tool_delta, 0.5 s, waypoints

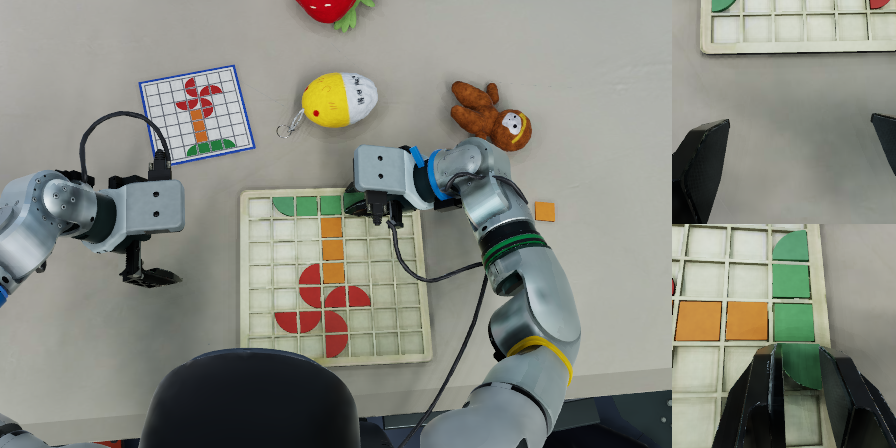R 82 830 347, -70 71 5, -4 -11 99, 23. L -122 784 273, 56 82 8, 8 5 -100, 81. Camera 850, 7 93 35, 100 -7 0

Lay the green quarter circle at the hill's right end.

R499499501501500499496 L500500500500500500501
